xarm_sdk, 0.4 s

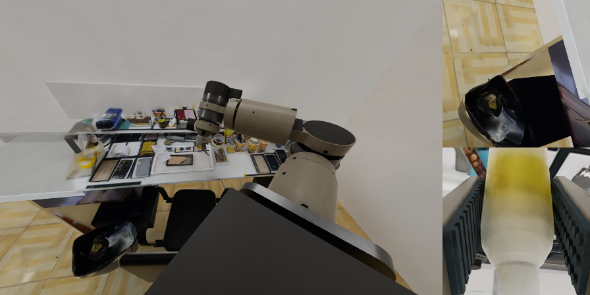R 609 -594 82, 50 -31 -81, 53 85 0, 29. L 470 456 412, 80 0 -60, 42 -72 55, 76. Base. Head -54 43. Camera 98 -44 713, 40 -65 -65, -81 -58 9
right.set_servo_cartesian([609.0, -593.7, 82.2, 179.9, 35.9, 148.0])
right.set_gripper_position(320)
left.set_servo_cartesian([469.7, 455.5, 412.3, 137.5, -35.1, 57.9])
left.set_gripper_position(850)
base.move(0.0, 0.0, 0.0)
head.move(-54.4, 42.9)

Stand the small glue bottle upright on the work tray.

right.set_servo_cartesian([582.7, -553.1, 64.3, 179.8, 35.9, 147.9])
right.set_gripper_position(171)
left.set_servo_cartesian([469.7, 455.6, 412.4, 137.5, -35.1, 57.9])
head.move(-54.3, 43.0)
